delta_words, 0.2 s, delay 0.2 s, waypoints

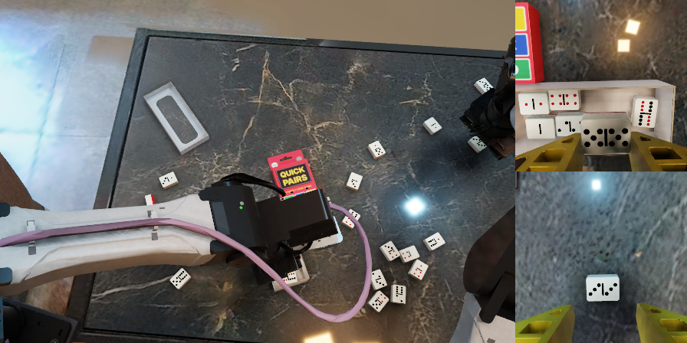R 417 675 342, 30 93 19, 55 -1 -84, 41. L 37 658 131, 26 96 9, 30 1 -96, 28. Camera 729, 0 93 37, 100 0 0

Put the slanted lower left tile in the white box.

R right 1 down 33 away 4 tipaway 0 L right 3 down 32 near 2 tipaway 0 close 4
